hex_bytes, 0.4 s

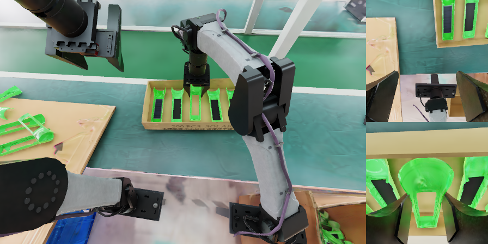R 39 472 381, 1 99 13, 100 0 -6, 42. L -194 237 283, 5 90 44, 99 0 -11, 87. Camera 549, -2 88 47, 100 2 0

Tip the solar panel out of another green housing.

7D680B8A47CC7BC7F9FFF800800800800800800000
